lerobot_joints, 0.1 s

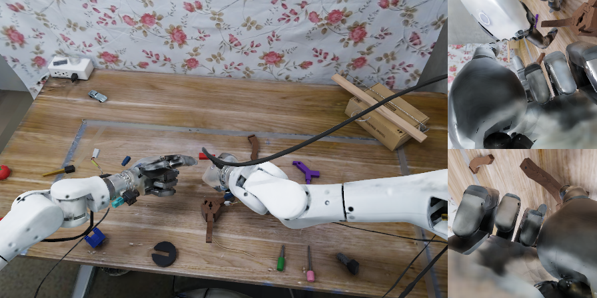R joints 23 -43 -114 -121 -35 -36 33, 489 -7 82, -1 -1 -100, -84 -54 1, 29, tips 31 -139 245, 30 -177 244, 29 -143 144, 51 -138 138, 63 -148 117. L joints 53 55 23 -112 -67 29 -2, 515 70 186, 5 -100 8, 57 -3 -82, 29, tips -43 150 229, -42 188 229, -14 157 133, 6 159 130, 23 168 117. Camera 36 -36 891, 60 4 -80, 6 -100 0
{"right_j1.pos": 23.2, "right_j2.pos": -43.3, "right_j3.pos": -113.5, "right_j4.pos": -121.5, "right_j5.pos": -34.9, "right_j6.pos": -35.6, "right_j7.pos": 32.9, "right_grip.pos": 31, "right_thumb_x.pos": 30.6, "right_thumb_y.pos": -138.8, "right_thumb_z.pos": 245.2, "right_index_x.pos": 30.4, "right_index_y.pos": -177.4, "right_index_z.pos": 244.3, "right_middle_x.pos": 28.6, "right_middle_y.pos": -142.8, "right_middle_z.pos": 144.4, "right_ring_x.pos": 50.8, "right_ring_y.pos": -138.5, "right_ring_z.pos": 137.7, "right_little_x.pos": 63.1, "right_little_y.pos": -148.3, "right_little_z.pos": 117.0, "left_j1.pos": 53.0, "left_j2.pos": 54.9, "left_j3.pos": 22.6, "left_j4.pos": -111.8, "left_j5.pos": -66.9, "left_j6.pos": 28.6, "left_j7.pos": -2.2, "left_grip.pos": 31, "left_thumb_x.pos": -43.3, "left_thumb_y.pos": 150.0, "left_thumb_z.pos": 229.3, "left_index_x.pos": -41.8, "left_index_y.pos": 188.1, "left_index_z.pos": 228.8, "left_middle_x.pos": -14.1, "left_middle_y.pos": 157.2, "left_middle_z.pos": 132.9, "left_ring_x.pos": 5.7, "left_ring_y.pos": 159.4, "left_ring_z.pos": 129.9, "left_little_x.pos": 23.5, "left_little_y.pos": 168.4, "left_little_z.pos": 117.1}

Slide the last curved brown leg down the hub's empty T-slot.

{"right_j1.pos": 23.3, "right_j2.pos": -43.4, "right_j3.pos": -113.4, "right_j4.pos": -121.6, "right_j5.pos": -35.0, "right_j6.pos": -35.8, "right_j7.pos": 32.9, "right_grip.pos": 34, "right_thumb_x.pos": 30.8, "right_thumb_y.pos": -139.4, "right_thumb_z.pos": 244.9, "right_index_x.pos": 30.5, "right_index_y.pos": -176.8, "right_index_z.pos": 244.1, "right_middle_x.pos": 28.6, "right_middle_y.pos": -142.8, "right_middle_z.pos": 144.4, "right_ring_x.pos": 50.8, "right_ring_y.pos": -138.5, "right_ring_z.pos": 137.7, "right_little_x.pos": 63.1, "right_little_y.pos": -148.3, "right_little_z.pos": 117.0, "left_j1.pos": 53.0, "left_j2.pos": 54.9, "left_j3.pos": 22.6, "left_j4.pos": -111.8, "left_j5.pos": -66.9, "left_j6.pos": 28.6, "left_j7.pos": -2.2, "left_grip.pos": 34, "left_thumb_x.pos": -42.9, "left_thumb_y.pos": 150.6, "left_thumb_z.pos": 229.1, "left_index_x.pos": -41.5, "left_index_y.pos": 187.3, "left_index_z.pos": 228.5, "left_middle_x.pos": -14.1, "left_middle_y.pos": 157.3, "left_middle_z.pos": 132.8, "left_ring_x.pos": 5.7, "left_ring_y.pos": 159.3, "left_ring_z.pos": 130.0, "left_little_x.pos": 23.5, "left_little_y.pos": 168.4, "left_little_z.pos": 117.1}
